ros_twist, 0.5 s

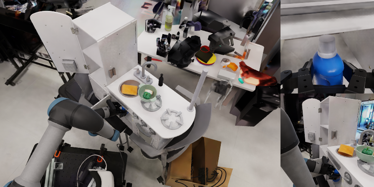R 739 -114 93, 66 -63 -41, -69 -72 -1, 42. Camera 47 -404 1304, 56 14 -81, 24 -97 -1

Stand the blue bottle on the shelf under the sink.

twist: {linear: {x: 0.041, y: -0.022, z: -0.022}, angular: {x: -0.13, y: -0.13, z: 0.11}}
gripper: {position: 0.002}
